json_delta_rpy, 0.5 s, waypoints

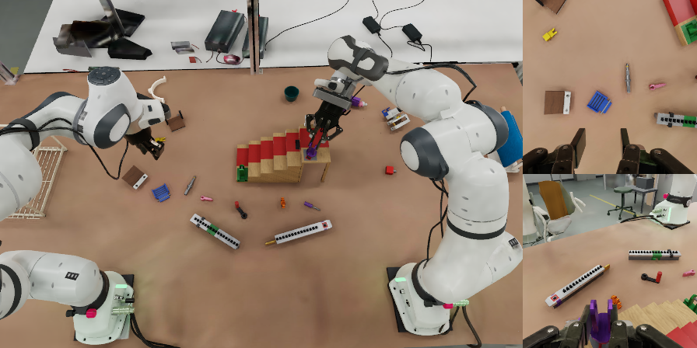R 436 -192 223, -73 44 -52, 51 86 1, 23. L 381 334 287, 0 0 -100, -45 -89 0, 41. Camera -157 -10 1206, 44 0 -90, -2 -100 -1

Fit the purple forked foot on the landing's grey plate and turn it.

{"right": {"position": {"x": 1.3, "y": 1.2, "z": -3.7}, "rotation": {"roll": 0.3, "pitch": 0.2, "yaw": 0.0}, "grip": 0.00}, "left": {"position": {"x": 0.1, "y": -0.1, "z": 0.0}, "rotation": {"roll": 0.0, "pitch": 0.1, "yaw": 0.0}}}
